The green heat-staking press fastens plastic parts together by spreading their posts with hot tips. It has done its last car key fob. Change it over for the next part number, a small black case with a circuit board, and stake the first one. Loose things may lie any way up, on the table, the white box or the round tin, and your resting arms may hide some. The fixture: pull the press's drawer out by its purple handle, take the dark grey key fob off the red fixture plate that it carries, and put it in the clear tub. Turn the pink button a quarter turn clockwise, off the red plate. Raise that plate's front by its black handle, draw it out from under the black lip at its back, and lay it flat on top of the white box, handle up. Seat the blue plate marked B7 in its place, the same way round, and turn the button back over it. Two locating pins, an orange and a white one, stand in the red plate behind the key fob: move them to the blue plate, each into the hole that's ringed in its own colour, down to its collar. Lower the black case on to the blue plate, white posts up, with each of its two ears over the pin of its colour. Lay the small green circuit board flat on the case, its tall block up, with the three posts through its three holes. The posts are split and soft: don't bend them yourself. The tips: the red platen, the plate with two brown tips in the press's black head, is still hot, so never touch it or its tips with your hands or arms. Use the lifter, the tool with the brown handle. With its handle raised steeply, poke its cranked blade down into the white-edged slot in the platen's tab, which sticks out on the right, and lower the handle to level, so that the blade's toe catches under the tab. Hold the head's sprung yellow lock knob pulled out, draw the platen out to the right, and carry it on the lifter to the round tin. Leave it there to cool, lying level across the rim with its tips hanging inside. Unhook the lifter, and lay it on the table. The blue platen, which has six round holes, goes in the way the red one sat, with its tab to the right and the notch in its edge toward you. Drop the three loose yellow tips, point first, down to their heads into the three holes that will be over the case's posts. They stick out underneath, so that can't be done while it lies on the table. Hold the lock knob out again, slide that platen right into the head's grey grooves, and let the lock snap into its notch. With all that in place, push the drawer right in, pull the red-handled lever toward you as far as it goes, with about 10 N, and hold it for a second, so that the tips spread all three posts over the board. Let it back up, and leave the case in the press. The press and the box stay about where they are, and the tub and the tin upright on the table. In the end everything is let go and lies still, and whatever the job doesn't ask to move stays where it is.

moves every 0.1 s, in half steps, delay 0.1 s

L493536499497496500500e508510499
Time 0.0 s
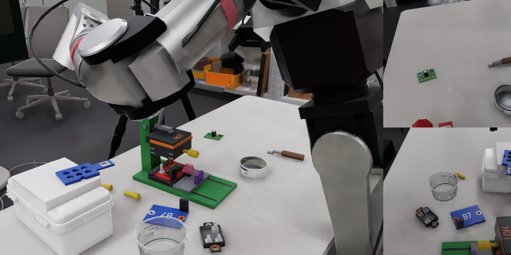C523 R536551516452540422417508555087e621547538 L479556483554541573577512437087e478534381

L483632489486484502500e528536500
L496742463472476503500e555560498
L536796426462482503500e571568498
L574770405461494504500e571560498
L569676424472500503500e551538497
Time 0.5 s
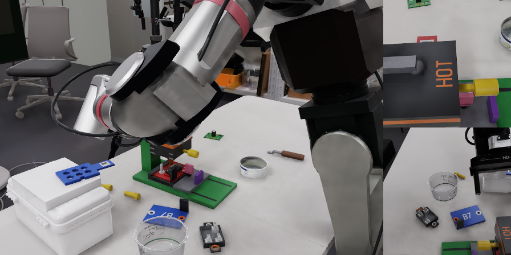C523 R536551516452540422417508555087e621547538 L483613471542561567584503445087e487543380

L534568468490500500500e521514499
L505512494
hold
hold
hold
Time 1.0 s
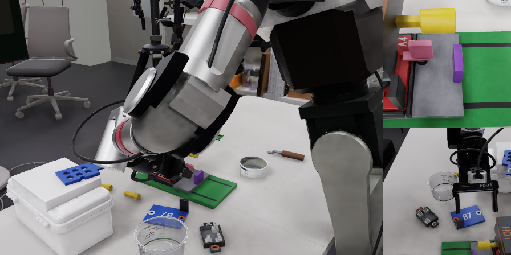C523 R536551516452540422417508555087e621547538 L487621466542564564584500445087e492547381

L509506505500500500480
L517512511499500502480
L523516516498500499490
L522514518
L519514518
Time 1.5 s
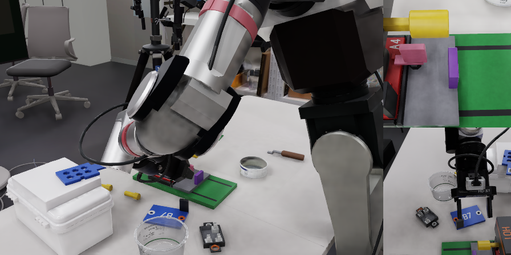C523 R536551516452540422417508555087e621547538 L491624469542564564584500445067e493549382

L519514518
L513508513
L514508511500500500480
L517512514499500502480
L520514516500500500490
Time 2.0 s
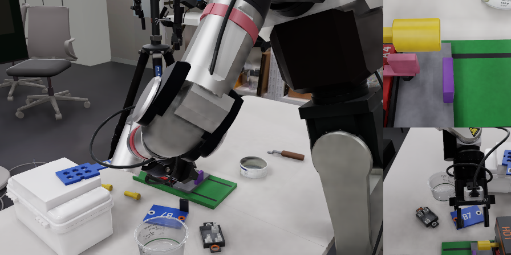C523 R536551516452540422417508555087e621547538 L495627472542565564584500445049e495551385

L519514518
L519514518
L520514516
L514510511
L513510513
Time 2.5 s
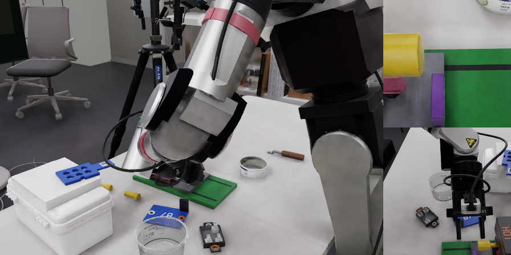C523 R536551516452540422417508555087e621547538 L500631476542564564584500445048e497554388

L513514518
L516516521
L515516520
L516516518
L516516518
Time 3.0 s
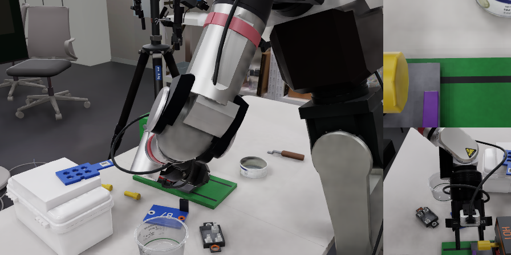C523 R536551516452540422417508555087e621547538 L503635480542564564584500446048e499556392

L516516518
L508508512
L505506509
L504510511
L505506509500500500460
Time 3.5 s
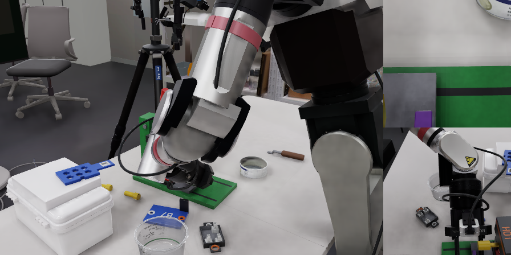C523 R536551516452540422417508555087e621547538 L506638483542564564584500446048e500558395

L502500504500500500460
L502498501500500500467
L503498500500500500486
L502498501500500500491
L502498501500500500491
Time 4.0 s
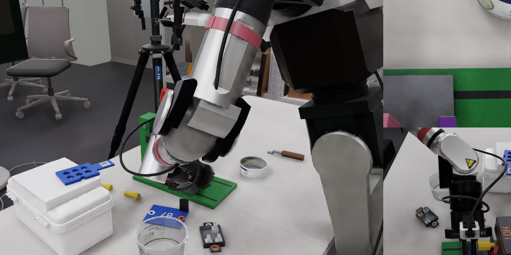C523 R536551516452540422417508555087e621547538 L506638483541565564584500446010e501558395

L502500501500500500491
L511500496
L522498489
L527498486
L527500486
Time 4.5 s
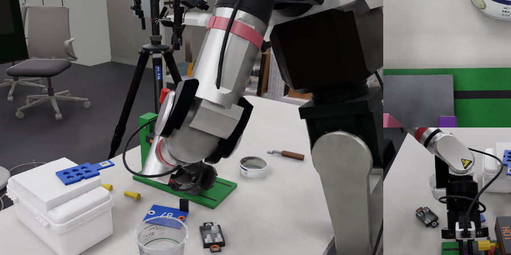C523 R536551516452540422417508555087e621547538 L509638481541565564584500446010e502558393

L527500486
L528498484
L524498486
L523500488
L524500486
